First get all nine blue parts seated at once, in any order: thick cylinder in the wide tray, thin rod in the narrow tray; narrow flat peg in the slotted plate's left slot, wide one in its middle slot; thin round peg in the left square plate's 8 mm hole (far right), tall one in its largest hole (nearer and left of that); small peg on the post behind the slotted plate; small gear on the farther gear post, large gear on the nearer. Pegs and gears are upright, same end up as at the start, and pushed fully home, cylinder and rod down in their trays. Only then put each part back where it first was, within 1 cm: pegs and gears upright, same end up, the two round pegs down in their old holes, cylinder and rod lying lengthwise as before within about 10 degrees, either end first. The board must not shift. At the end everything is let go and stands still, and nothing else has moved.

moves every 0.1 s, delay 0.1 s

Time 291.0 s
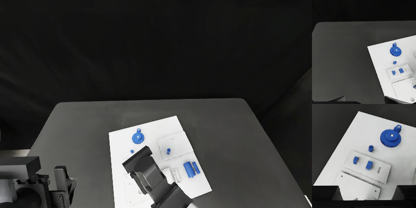C551 R488649277457575551577501564028 L435606265497565576600501503074

R503520499496500496500
R503520499496500496500
R502516499497500497500
R502507500
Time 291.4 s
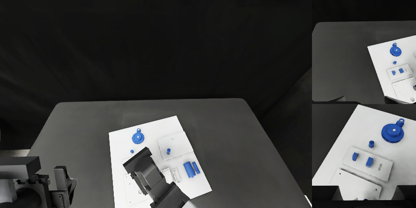C551 R488654276459577549577501564028 L435606265497565576600501503074

hold
hold
hold
R501500501500500499472
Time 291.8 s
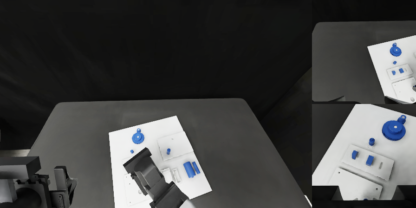C551 R488654276459577548577501564028 L435606265497565576600501503074

R500500501500500499472
R500500501500500500487
R501500501500500499491
R500500501500500499491
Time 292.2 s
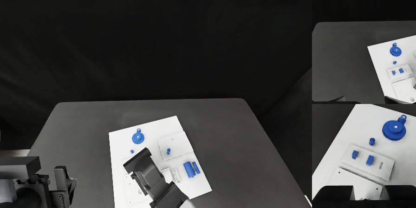C551 R488654276459578548577501564009 L435606265497565576600501503074

R500500501500500499491
R499493502502500501491
R498487503503500502491
R498482503504500503491
R497476504505500504491
R497473504506500504491
R497470504506500505491
R497470504506500505491
R497471504506500505491
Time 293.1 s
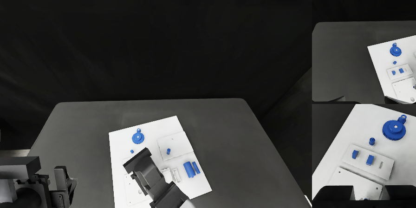C551 R488654276459577548577501564009 L435606265497565576600501503074

R497474504506500504491
R497476504505500504491
R497476504505500504491
R497476504505500504491
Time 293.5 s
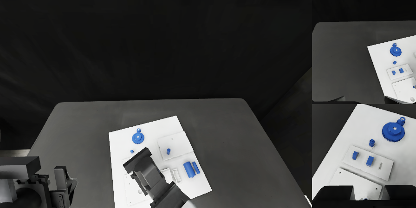C551 R488652276459577549577501564009 L435606265497565576600501503074

R497478504505500504491
R498485503503500503491
R499494502
hold
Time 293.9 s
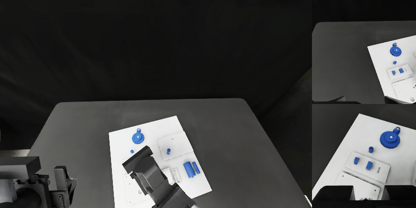C551 R488647276456574552577501564009 L435606265497565576600501503074

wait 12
R500502500
R500502500
R500502500
R502490503
R505478506
R509470511499503499491
